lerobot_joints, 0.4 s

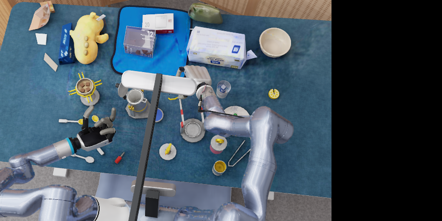R joints 81 -77 7 -92 -6 42 -21, 480 -39 135, -19 69 -70, 98 19 -7, 70, tips -20 84 132, -30 147 139, -27 82 75, -44 82 67, -61 88 57. L joints 2 -79 -39 -88 -8 -48 -52, 340 207 210, 97 5 24, 20 -76 -63, 72, tips 39 80 128, 56 145 137, 54 83 87, 90 89 99, 80 91 59. Camera -82 -48 1505, 32 3 -95, 11 -99 0
{"right_j1.pos": 80.7, "right_j2.pos": -76.7, "right_j3.pos": 7.4, "right_j4.pos": -91.8, "right_j5.pos": -5.6, "right_j6.pos": 42.1, "right_j7.pos": -20.9, "right_grip.pos": 66, "right_thumb_x.pos": -19.8, "right_thumb_y.pos": 84.1, "right_thumb_z.pos": 131.9, "right_index_x.pos": -30.2, "right_index_y.pos": 146.5, "right_index_z.pos": 138.9, "right_middle_x.pos": -27.0, "right_middle_y.pos": 81.7, "right_middle_z.pos": 74.5, "right_ring_x.pos": -44.1, "right_ring_y.pos": 82.4, "right_ring_z.pos": 67.5, "right_little_x.pos": -60.5, "right_little_y.pos": 87.9, "right_little_z.pos": 56.7, "left_j1.pos": 1.8, "left_j2.pos": -78.5, "left_j3.pos": -39.1, "left_j4.pos": -87.8, "left_j5.pos": -8.1, "left_j6.pos": -47.7, "left_j7.pos": -52.4, "left_grip.pos": 69, "left_thumb_x.pos": 39.5, "left_thumb_y.pos": 79.6, "left_thumb_z.pos": 127.8, "left_index_x.pos": 56.0, "left_index_y.pos": 145.1, "left_index_z.pos": 136.7, "left_middle_x.pos": 54.2, "left_middle_y.pos": 82.8, "left_middle_z.pos": 86.7, "left_ring_x.pos": 90.1, "left_ring_y.pos": 89.1, "left_ring_z.pos": 99.4, "left_little_x.pos": 80.3, "left_little_y.pos": 90.8, "left_little_z.pos": 58.9}

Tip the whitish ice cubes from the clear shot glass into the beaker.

{"right_j1.pos": 65.8, "right_j2.pos": -76.6, "right_j3.pos": 11.2, "right_j4.pos": -87.1, "right_j5.pos": -22.7, "right_j6.pos": 39.1, "right_j7.pos": -11.7, "right_grip.pos": 65, "right_thumb_x.pos": -19.8, "right_thumb_y.pos": 84.6, "right_thumb_z.pos": 131.5, "right_index_x.pos": -30.3, "right_index_y.pos": 146.0, "right_index_z.pos": 138.9, "right_middle_x.pos": -27.0, "right_middle_y.pos": 81.7, "right_middle_z.pos": 74.5, "right_ring_x.pos": -44.1, "right_ring_y.pos": 82.4, "right_ring_z.pos": 67.5, "right_little_x.pos": -60.5, "right_little_y.pos": 87.9, "right_little_z.pos": 56.7, "left_j1.pos": 1.8, "left_j2.pos": -78.4, "left_j3.pos": -39.1, "left_j4.pos": -87.0, "left_j5.pos": -8.1, "left_j6.pos": -48.6, "left_j7.pos": -52.6, "left_grip.pos": 77, "left_thumb_x.pos": 39.2, "left_thumb_y.pos": 80.3, "left_thumb_z.pos": 127.4, "left_index_x.pos": 56.2, "left_index_y.pos": 144.3, "left_index_z.pos": 136.7, "left_middle_x.pos": 54.2, "left_middle_y.pos": 82.8, "left_middle_z.pos": 86.7, "left_ring_x.pos": 90.1, "left_ring_y.pos": 89.1, "left_ring_z.pos": 99.4, "left_little_x.pos": 80.3, "left_little_y.pos": 90.8, "left_little_z.pos": 58.9}
